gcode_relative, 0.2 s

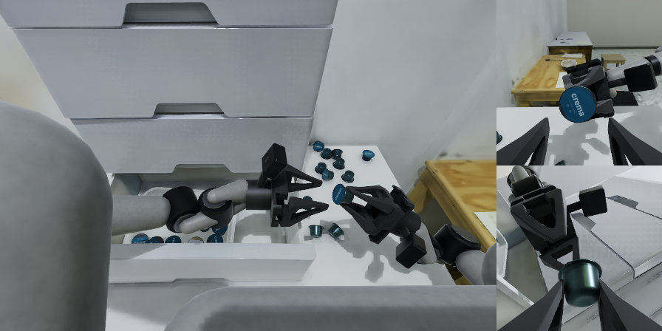R 341 -127 219, 23 91 36, 25 -41 88, 28. L 340 -71 226, 0 -100 0, -100 0 0, 51. Base. Camera 64 61 589, 70 0 -72, 0 -100 0

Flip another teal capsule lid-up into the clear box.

T1 G91 G1 X0.0 Y0.0 Z0.0 A0.0 B0.0 C0.0 S25.9
T2 G91 G1 X0.7 Y-5.2 Z-0.5 A0.2 B0.3 C0.2 S52.0
